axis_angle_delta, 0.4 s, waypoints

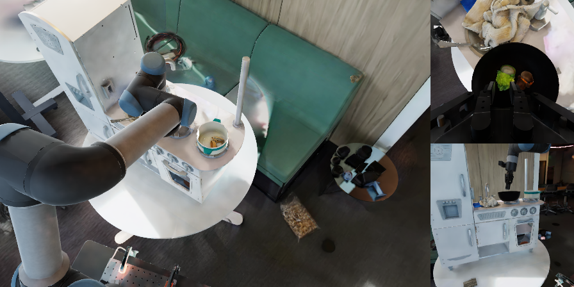R 660 144 582, 7 18 -98, 66 -74 -8, 25. Camera 52 -321 1535, 49 18 -85, 35 -94 0

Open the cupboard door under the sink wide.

position: -13.7 7.9 0.3; rotation: -0.25 -0.82 -0.51 17.1; gripper: 2.5
